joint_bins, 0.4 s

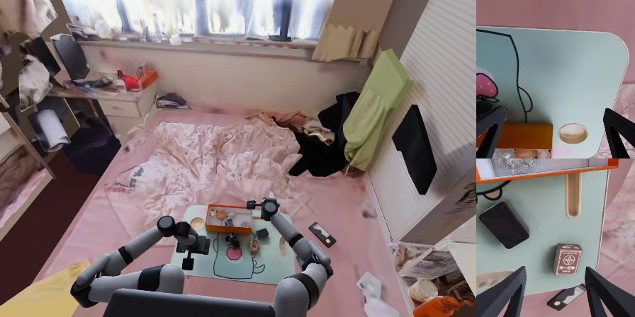R joints -39 27 -43 -91 -43 44 -81, 554 -148 117, 15 -2 -99, 98 -9 15, 52. L joints -11 76 -14 -141 -27 -48 -87, 315 177 163, 3 1 -100, 0 100 1, 89. Camera -122 -30 1197, 71 4 -71, 7 -100 2

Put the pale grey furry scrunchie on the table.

116 72 129 185 127 114 108 141 128 128 128 128 128 128 128 252
